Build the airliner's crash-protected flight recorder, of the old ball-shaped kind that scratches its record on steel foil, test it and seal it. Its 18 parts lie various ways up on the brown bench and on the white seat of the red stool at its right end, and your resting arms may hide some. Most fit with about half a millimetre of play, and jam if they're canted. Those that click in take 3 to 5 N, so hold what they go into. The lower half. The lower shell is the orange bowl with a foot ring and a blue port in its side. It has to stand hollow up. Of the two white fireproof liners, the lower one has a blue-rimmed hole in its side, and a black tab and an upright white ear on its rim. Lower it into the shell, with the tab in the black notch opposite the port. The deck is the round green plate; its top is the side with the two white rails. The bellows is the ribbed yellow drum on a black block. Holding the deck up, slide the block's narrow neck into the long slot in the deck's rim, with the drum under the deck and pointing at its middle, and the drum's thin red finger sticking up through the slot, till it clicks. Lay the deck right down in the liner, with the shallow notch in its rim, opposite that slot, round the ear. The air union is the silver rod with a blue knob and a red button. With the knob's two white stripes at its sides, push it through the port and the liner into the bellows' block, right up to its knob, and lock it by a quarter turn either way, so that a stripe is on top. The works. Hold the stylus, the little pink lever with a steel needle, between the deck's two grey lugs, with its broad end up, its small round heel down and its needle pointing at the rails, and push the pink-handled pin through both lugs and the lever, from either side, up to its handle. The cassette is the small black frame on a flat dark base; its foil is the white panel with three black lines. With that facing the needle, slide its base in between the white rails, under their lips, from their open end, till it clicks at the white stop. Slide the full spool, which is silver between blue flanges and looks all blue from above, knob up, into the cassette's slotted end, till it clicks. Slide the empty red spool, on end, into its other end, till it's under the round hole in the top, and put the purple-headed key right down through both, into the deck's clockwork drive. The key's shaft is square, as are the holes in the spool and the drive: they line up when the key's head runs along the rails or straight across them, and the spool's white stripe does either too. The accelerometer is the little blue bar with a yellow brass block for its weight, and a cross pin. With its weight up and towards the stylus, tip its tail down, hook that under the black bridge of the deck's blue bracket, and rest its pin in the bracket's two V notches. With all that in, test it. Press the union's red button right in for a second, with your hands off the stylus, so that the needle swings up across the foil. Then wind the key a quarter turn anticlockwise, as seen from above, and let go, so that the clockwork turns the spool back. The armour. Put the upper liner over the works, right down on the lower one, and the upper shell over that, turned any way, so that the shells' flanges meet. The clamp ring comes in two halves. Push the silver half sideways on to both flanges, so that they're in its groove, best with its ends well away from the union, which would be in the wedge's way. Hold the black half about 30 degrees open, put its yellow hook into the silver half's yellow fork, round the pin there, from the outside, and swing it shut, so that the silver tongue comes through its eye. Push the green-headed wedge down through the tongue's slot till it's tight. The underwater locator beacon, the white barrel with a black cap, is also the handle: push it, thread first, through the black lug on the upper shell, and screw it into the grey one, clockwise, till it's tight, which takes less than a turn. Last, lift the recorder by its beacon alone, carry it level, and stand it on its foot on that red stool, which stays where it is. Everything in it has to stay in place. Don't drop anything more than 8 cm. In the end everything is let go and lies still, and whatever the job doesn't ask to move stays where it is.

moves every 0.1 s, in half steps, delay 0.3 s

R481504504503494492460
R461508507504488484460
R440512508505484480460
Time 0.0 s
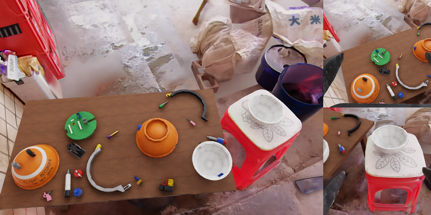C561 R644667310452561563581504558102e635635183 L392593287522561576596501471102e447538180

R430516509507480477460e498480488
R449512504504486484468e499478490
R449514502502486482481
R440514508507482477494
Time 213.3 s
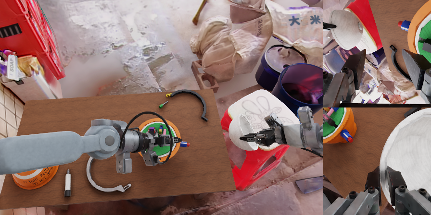C561 R573694325427566519562550561010e642583244 L513687324575561528434572520048e391591269

R473476458493504535491 L522514483490510470500
R473476458493504535491 L527518481490510468500
R473478456491504537491 L531522476492512469500
R475480458491502535491 L533528476492510471500
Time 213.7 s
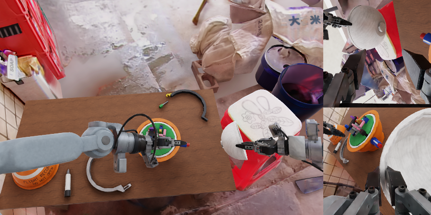C561 R567688316413545518547568557010e645588241 L518688320589543517455587520048e391600272

R489490476495502520491 L520520486496506481500
R494494485498502516491 L518518488498504486500
R490490483498500518491 L522512489496504483500
R492494483496502516491 L520518482496504485500e529530528
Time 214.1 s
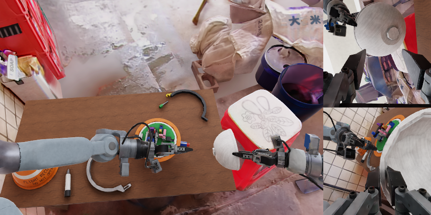C561 R562684308405526517531579552010e647594239 L525693315597525508474595518048e394611279

R496494487496502512491 L515516490497504490500e527520526
R497496492499500508491 L509512493497504494500
R497496496499500508491 L507508495499502494500
R499496496499502506491 L509506495499502494500
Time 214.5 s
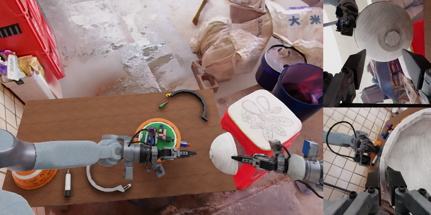C561 R560683304403515517522583550010e648598239 L529695312599514504485597517048e398617283

R499498494499502506491 L509506493499502494500e522502519
R497496494499500506491 L509506495499502494500e525498521
R497496496497500508491 L507510493499502496500
R497496496497500508491 L506506497501500496500
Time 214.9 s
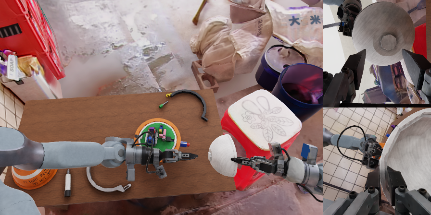C561 R559682303402511517518585550010e648600238 L531696311600509503490598516048e401620285

R500498498 L504504497
Le511496507
R504500502 Le509494507
R503500504
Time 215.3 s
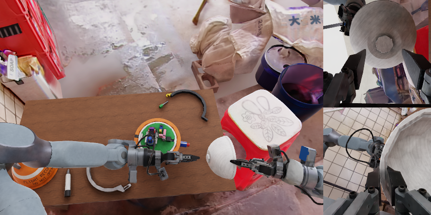C561 R558681301402507517514586549010e649602238 L533698310600507502492599515048e404621288

R503500504
L498496502
hold
hold
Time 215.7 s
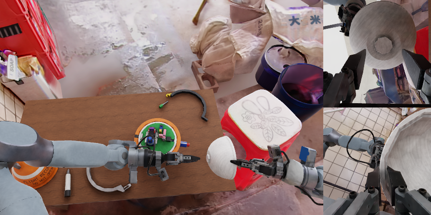C561 R558681301402507517514586548010e649602238 L533698310600507502493599515048e405621289

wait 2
L508502501492500499491
L516504502484500498491
L524504503480500497494
L526506503476498497500e535498525
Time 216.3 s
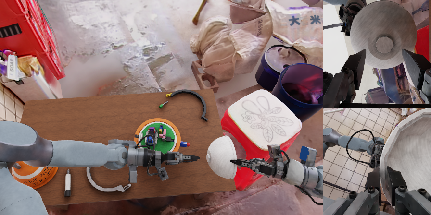C561 R558681301402507517514586549010e649602238 L533698310600507502493599513046e406621289

L526506501484498500500e539492527
L519508496494502501500
L516502500496500499500
L512502502
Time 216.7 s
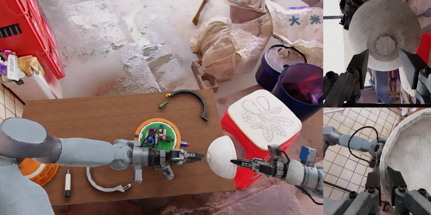C561 R558681301402507517514586549010e649602238 L538699311600505502495600499041e410621292

L512502500e524490515
L514504500e530486518
L512504498
L510504499
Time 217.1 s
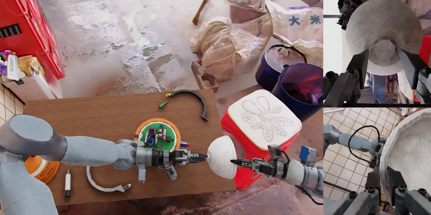C561 R558681301402507517514586549010e649602238 L541699311600505503495600497041e414621294

L508502501
L504500501e507494505
L502500500500500502460
L500500500500502502460
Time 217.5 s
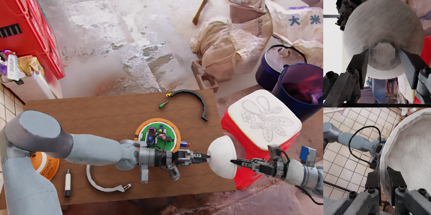C561 R558681302402507517514586549010e649602238 L543699311600505502495600497041e417620297

L502500500500502500472
L502502498500500500473
L502500498500500500473
L500500498500500500473
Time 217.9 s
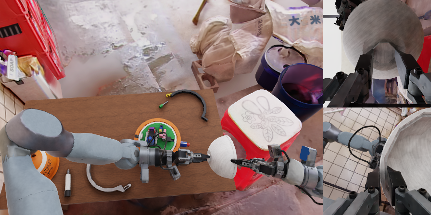C561 R558681302402507517514586549010e649602238 L543699311600506502494600497028e418619297

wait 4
R500500500500500500521
R500500500500500500521
R500500500500500500516
hold
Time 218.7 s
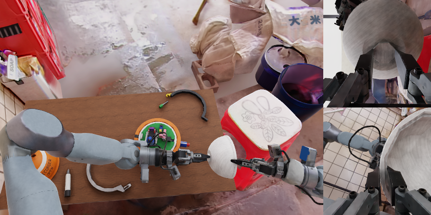C561 R558681302402507517514586549012e649602238 L543699311600506502494600497028e418619297

R516500498
R529500496
R535502496
R524502499
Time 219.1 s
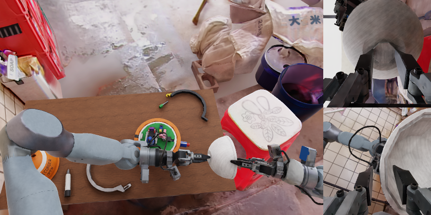C561 R559680301402506517513586549029e649601238 L543699311600506502494600497028e418619297

R520502501
R520500501
R522502501
R520502501
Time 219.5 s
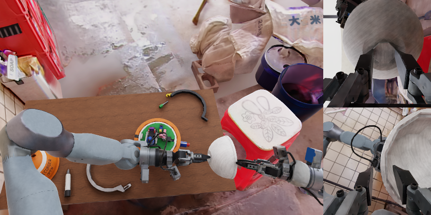C561 R563680300402506517513586549029e648600239 L543699311600506502494600497028e418619297

R518502500
R518500500
R518500500
R512502502
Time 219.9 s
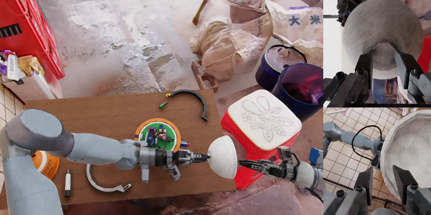C561 R566680299402506517513586549029e648599239 L543699311600506502494600497028e418619297

R508502503
R506500503
R506500503
R506500503
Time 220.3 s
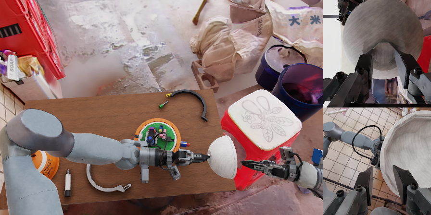C561 R567680299402506517513586548029e648598239 L543699311600506502494600497028e418619297

R504500502
R504502502
R502502500
hold
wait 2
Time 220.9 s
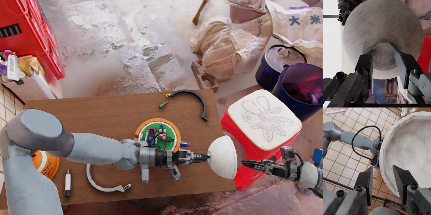C561 R568681300402506517514586549029e648598239 L543699311600506502494600497028e418618297

R489504511507498495471 L491480505497498508490
R475508521516496488470 L480460512496498518490
R462504529524494487482 L474436515495498522490
R456504531526494487500 L472430515495496524490
R462502527519496490500 L477442507495498520490
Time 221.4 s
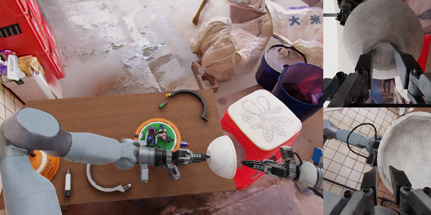C561 R567682301402511516518583553000e648599239 L541697312599513503488599495028e416612295

R458502529522494489500 L475442507495498522490e494392465
R451508536528490483500 L466442512494496529490e500376452
R464498528519494492500 L479454509499498520490
R464498530521494493500 L481460508497498520490
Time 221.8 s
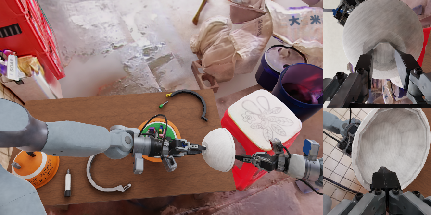C561 R559685307403520515525571566000e649603237 L534686315595529505471595489028e412592289

R453512536528490483500 L468464510490496531490
R442504545532488484500 L470452516494498533490
R442502547532486484500 L468460516496496534490
R443500549532486484500 L468466516494496533490
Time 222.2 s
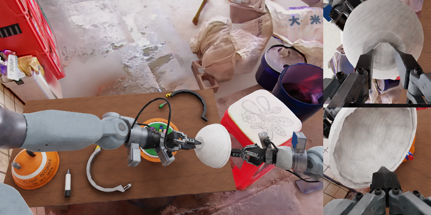C561 R551689313405529512527556579000e650614235 L528678317588548506454587483028e414573281

R443498551532486484500 L468468516493496535490
R443498549532484486500 L467468522495496536490
R442502547530482486500 L467466522496496534490
R446506545528482485500e459586549 L465466524496494534490e526464467
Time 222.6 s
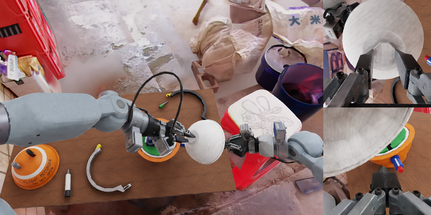C561 R541692322409541510524533591000e647635236 L521671319573569504434571475028e422555271

R446504545528482487500 L465466524495494536490e515476474
R455500537521486491500 L471464522496494532490
R464500530515490492500 L471464524496496532490
R480500518509494495500 L464478526496494534490e534490500
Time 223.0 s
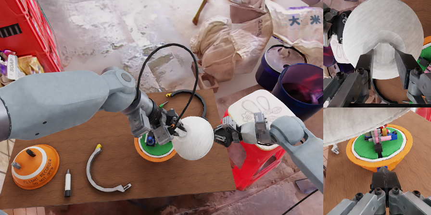C561 R531695330413550507514510599000e641651244 L512665322552586502419550468028e433545264

R489498505 L460490531495494536490e520504517
L462514525494494531490
L460536531494494531490
L469528518495496520490e501526538
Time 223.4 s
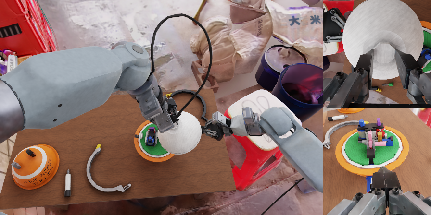C561 R527695334415553507509503600000e637656249 L504661326528596499411526463028e440542264

L476534517496496514490e479534542
L476548515496496516490
L476552511496498516490
L481544510496498512490e487538541
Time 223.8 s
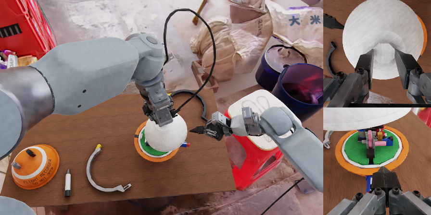C561 R527695334415553506509503600000e637656249 L496666331512599497409509459028e445546271

L485540508497498508490e469542540
L500536502
L498528502500500502490
L498522502e473530521
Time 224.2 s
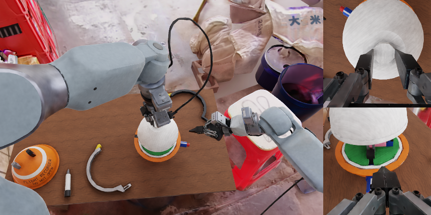C561 R526695334415552506509503600000e637657250 L492676333502600494410500457028e444552278

L498518500e463536523
L505516495
L504514497
L500512498e478526513
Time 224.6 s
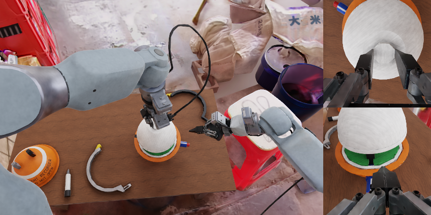C561 R526695334415552506509503600000e637657250 L491681334501600495410499456028e440558282

L498512498e474530517
L503512494
L502508496
L500504498e489514507
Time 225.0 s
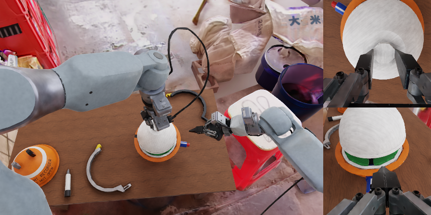C561 R526695334415552506509503600000e637657250 L491684334501600495410499456028e436562285

Le489514507
hold
hold
hold
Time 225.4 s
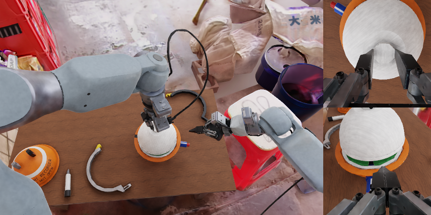C561 R526695334415552506509503600000e637657250 L492685333502600495410499457028e434565286

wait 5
L500506500
L502514500
L502518498
L500518498e484526512
L500512498e480528512
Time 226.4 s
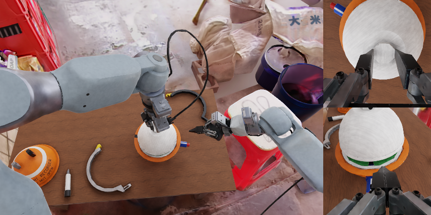C561 R526695334415552506509503600000e637657250 L492686333502600495410499457028e433566287

L504510497
L504510499
L500512500
L502512500e489520509
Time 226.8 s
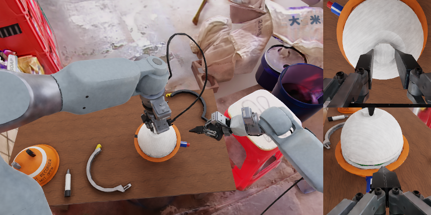C561 R526695334415552506509503600000e637657250 L492688333501600494410499457028e431570288

L500508500e489518507
L502504498
hold
hold
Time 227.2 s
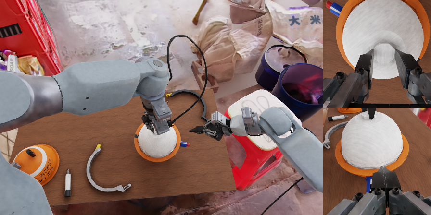C561 R526695334415552506509503600000e637657250 L492690333501600494410499457028e430571289

L500500500500500500514
L500500500500500500513
L500500500500500500511
hold
L492476499502502500500
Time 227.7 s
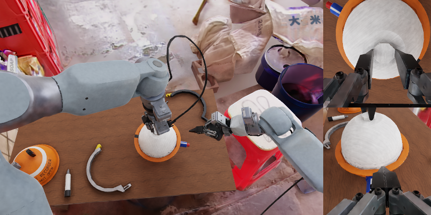C561 R526695334415552506509503600000e637657250 L492690333501600494410499457036e429572289

L482452496502504502500
L462462485507512505505
L447486475511518506505e456478462
L441500460507518507500
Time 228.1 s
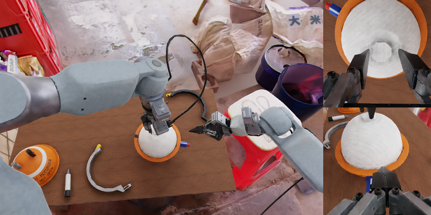C561 R526695334415552506509503600000e637657250 L490686332500600495409498458039e427570287

L441504460507516507500
L438506462509518507500
L437508460509520509500
L463504473505512505500
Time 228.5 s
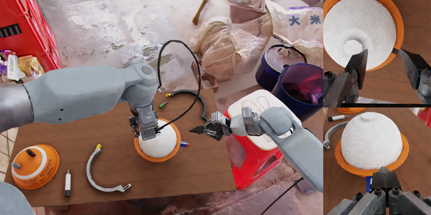C561 R526695334415552506509503600000e637657250 L478684328495600503405497469043e419566280

L463504475503510504500
L444506479505516507500e473486462
L433508471503520506500e465488455
L456504480501510504500
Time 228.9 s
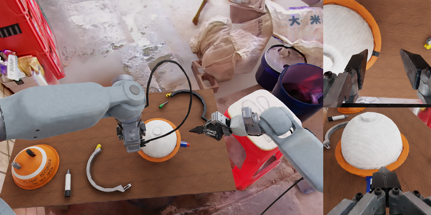C561 R526695334415552506509503600000e637657250 L468685323491599509402493480043e412565273

L458504484499510504500
L441504488499518506500
L429506485499518506500
L459502491500508502500
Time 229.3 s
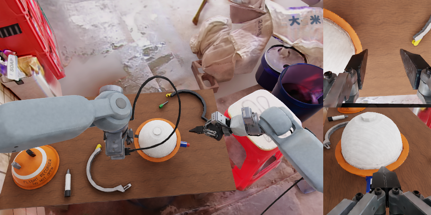C561 R526695334415552506509503600000e637657250 L458687320489599512401490491043e405564266

L458502495496508503500
L439502500493516505500e479502473
L427502503493518505500e476504467
L453500502498510504500
